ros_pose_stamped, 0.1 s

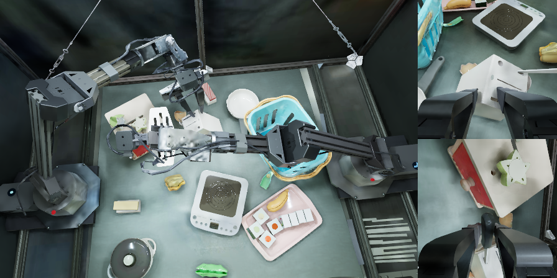R 122 139 155, 44 19 -88, 90 0 44, 14. L 197 36 137, -66 -30 -69, -40 92 -2, 22. Camera -202 22 878, 38 -2 -93, -9 -100 -2
right_pose: {position: {x: 0.1215, y: 0.1388, z: 0.1548}, orientation: {x: 0.670, y: 0.700, z: 0.228, w: 0.094}}
right_gripper: {position: 0.0142}
left_pose: {position: {x: 0.1970, y: 0.0359, z: 0.1368}, orientation: {x: 0.181, y: -0.902, z: 0.089, w: 0.382}}
left_gripper: {position: 0.0218}

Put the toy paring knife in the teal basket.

right_pose: {position: {x: 0.1132, y: 0.1437, z: 0.1554}, orientation: {x: 0.664, y: 0.705, z: 0.234, w: 0.087}}
right_gripper: {position: 0.0000}
left_pose: {position: {x: 0.1976, y: 0.0367, z: 0.1309}, orientation: {x: 0.185, y: -0.902, z: 0.083, w: 0.380}}
left_gripper: {position: 0.0202}
